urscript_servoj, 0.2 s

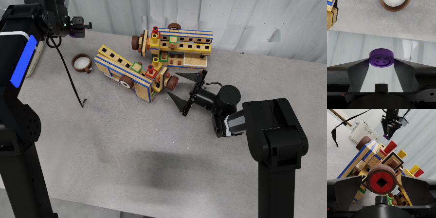R joints 12 145 68 77 -54 135, 477 -10 130, 42 91 0, 67 -31 67, 71. L joints 9 137 128 -40 2 3, 615 341 202, 61 6 -79, -9 100 1, 43. Camera 134 1 757, 37 3 -93, 8 -100 0
servoj([0.2134, 2.5374, 1.1862, 1.3421, -0.9358, 2.3553]) # right
rq_move(60) # right
servoj([0.1485, 2.3912, 2.2317, -0.7037, 0.0346, 0.0441]) # left
rq_move(135) # left

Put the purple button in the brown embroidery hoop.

rq_move(56) # right
servoj([0.1889, 2.5419, 2.3006, -0.6129, 0.0242, 0.0113]) # left
rq_move(255) # left
